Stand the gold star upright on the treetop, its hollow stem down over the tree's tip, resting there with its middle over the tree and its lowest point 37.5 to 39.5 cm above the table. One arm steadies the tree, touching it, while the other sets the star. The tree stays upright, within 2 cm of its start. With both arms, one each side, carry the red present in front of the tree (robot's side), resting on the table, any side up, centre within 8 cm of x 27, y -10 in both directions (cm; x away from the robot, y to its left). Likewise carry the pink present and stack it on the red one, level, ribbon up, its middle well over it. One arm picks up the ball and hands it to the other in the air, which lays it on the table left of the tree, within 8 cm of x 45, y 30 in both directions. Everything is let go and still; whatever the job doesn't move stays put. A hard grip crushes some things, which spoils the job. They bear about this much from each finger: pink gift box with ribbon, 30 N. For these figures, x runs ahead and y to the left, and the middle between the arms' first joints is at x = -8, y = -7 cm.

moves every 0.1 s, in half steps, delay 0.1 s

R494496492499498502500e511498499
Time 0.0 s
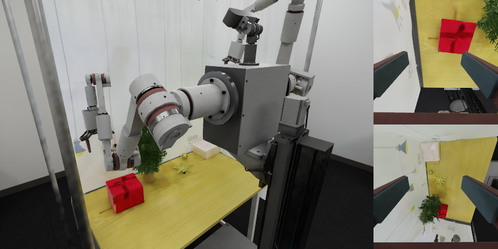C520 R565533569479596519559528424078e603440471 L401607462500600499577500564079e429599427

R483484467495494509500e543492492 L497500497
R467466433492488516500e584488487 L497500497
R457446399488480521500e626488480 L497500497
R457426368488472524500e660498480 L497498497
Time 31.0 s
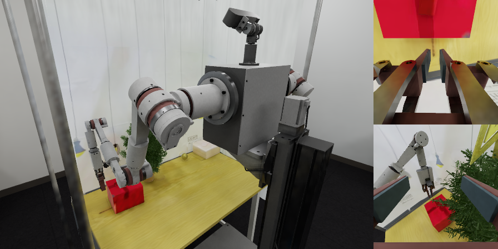C520 R452597493407532481486519597077e598619532 L396661465514598484554479418015e442612420

R528554422536488488500e481490505
R512518471514496496500e492496501
R502502494
hold
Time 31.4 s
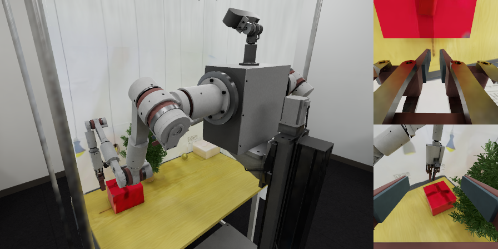C520 R456604484410540483482503598077e595617533 L396661465514598484554479418015e442612420

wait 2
R493516499504500498500e496498499
R477560496522498492500e481494495
R463612495543498486500e462490489
R453644500559496482500e450484485
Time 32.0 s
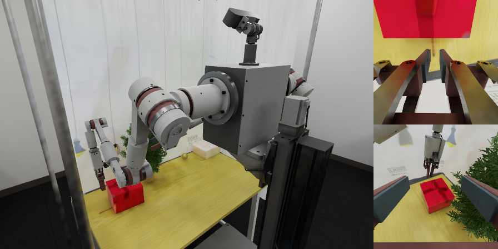C520 R452617484412547489481488597077e590616531 L396661465514598484554479418015e442612420

R454656508574494481500e443480478
R458646525581492484500e442478475
R463618535581490487500e445478475
R468584538574490489500e450478476
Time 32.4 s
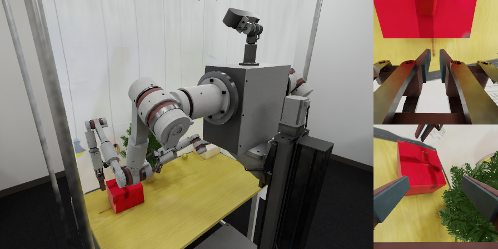C520 R443648489419556516472438573077e579612527 L396661465514598484554479418015e442612420

R475552534559492495500e461482481
R485524521535494498500e479490488
R494508508513498497500e491496495
hold
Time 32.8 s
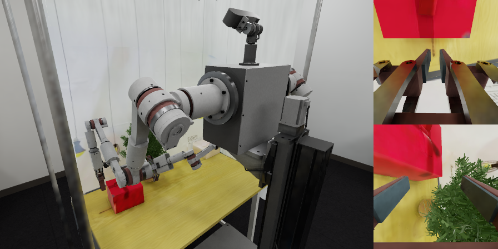C520 R439654494420552529467421551077e573610524 L396661465514598484554479418015e442612420

hold
hold
hold
R500512500502500501468 L501510498500500500540
R502524501502500501468 L503520500500500500540
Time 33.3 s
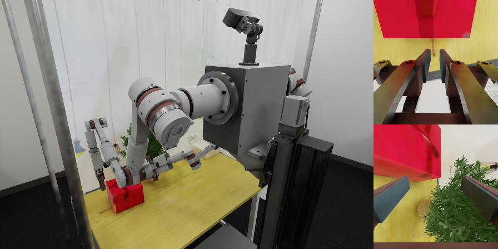C520 R439655494419551529467420550069e572609524 L396661465514598484554479418027e442612419

R502528501500500500477e482480522 L503522500499500502540
R502528501500498500495e474472528 L503522500499500502531
R496522505 L503522500500500500519
R499526502 L502522501500500500508
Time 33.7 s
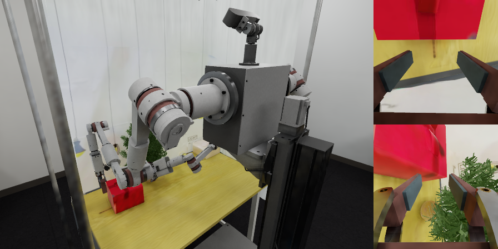C520 R438660494419551529467420550044e569606527 L397666465514598484554479418076e443613418

R498528499e478480508 L502522501
R498528499e471474510 L503522500
R494522501 L504522501
R497526497 L504522501
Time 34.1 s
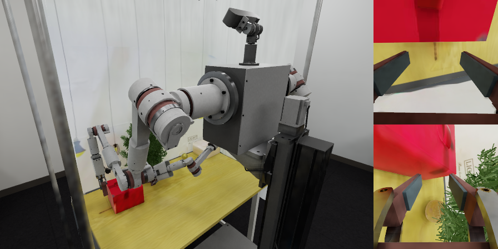C520 R438667495419551529467420550044e567604527 L397671465513598484554479418077e444614417

R498520499 L503516500
R495520496e485490493 L506516502
R491524492e480490486 L509520505
R489522491 L510520506
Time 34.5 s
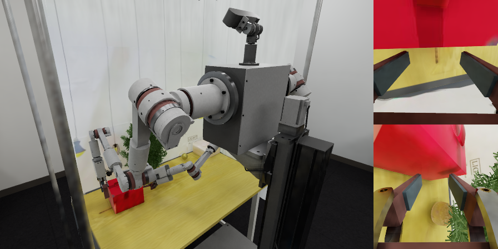C520 R437672493419551529467420550044e565603525 L398675466513598484554479418077e445615417

R486510491 L512510507
R485500490 L516502508
R486500488 L515500510
R489500491 L512500507
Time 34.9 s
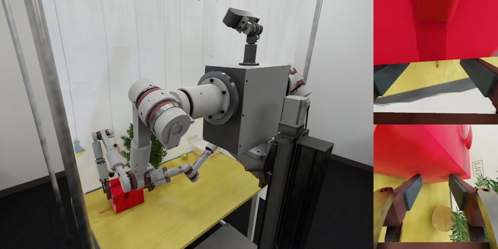C520 R434673493419551530467419549045e563603522 L400676467513598483555479419077e447615418

R495496493 L509498505
R499492494 L506494502
R502480494 L507482501
R503470490 L508472499
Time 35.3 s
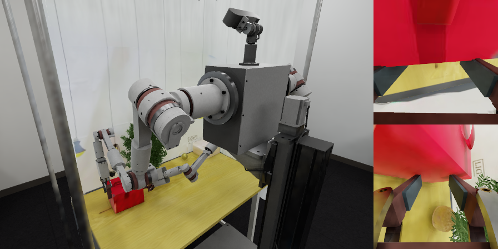C520 R435673493420552530467420550045e563602522 L401674467513598483555478420077e448615418

R505460488 L510462498
R507452488 L511454496
R502470491e490484515 L508474499
R498492493e489488507 L505496504
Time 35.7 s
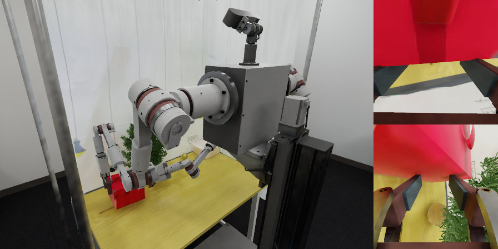C520 R436665492420552530467420551045e562601525 L403667465513598483556479420077e448615418

R498498496 L503500503
R498496496
R498496493 L503500503
R498498493 L503500503
R498498496 L503500503
R499498494 L503500503
R510484482 L517486496503504497500
R520470470501500498500 L529474487501504496500
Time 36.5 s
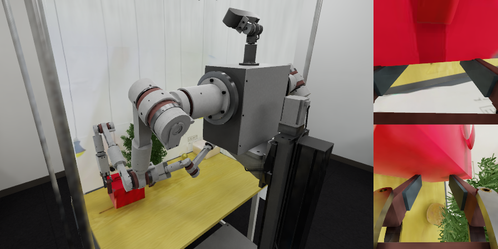C520 R437664491420552531468420551045e561599525 L404665465513598483555479420077e449616418

R533460460501502496500 L538464477
R541450454503502497500e484484500 L547454469
R548442449503502497500e477478494 L555448462
R553434445504504495500 L560442456
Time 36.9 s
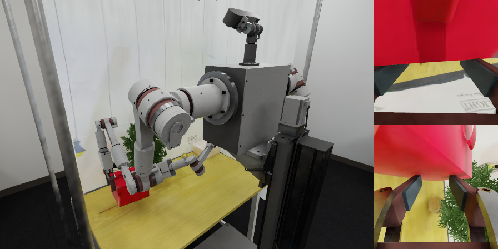C520 R447654483423554535467421551045e560598525 L413656458514597483555478420077e453618417

R539458457504502495500 L544464469
R521484468 L527488486
R519492474501500498500e483486489 L524494486e506510484
R519490474501502498500e480484486 L523494485e505510481
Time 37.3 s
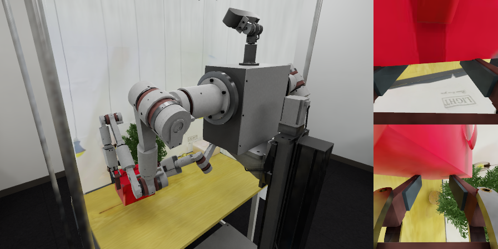C520 R455649477426555538467421552045e557597522 L420650452514597483555478420077e458621414

R515486473 L520494485
R516490474503500497500 L523494485
R516492477 L523494488
R517498486501500498500 L523502498
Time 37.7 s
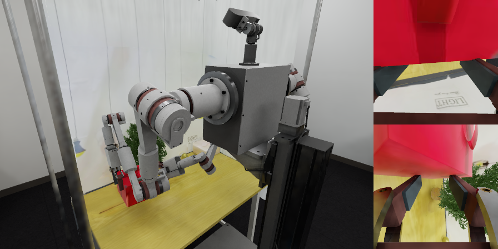C520 R458647474428556541467420551045e556596519 L424649448514597483555478420077e460622412

R519506495 L526510506
R521510497501500498500 L528514507
R521512499503502497500e500502497 L528514507
R521510499e500502497 L528514507
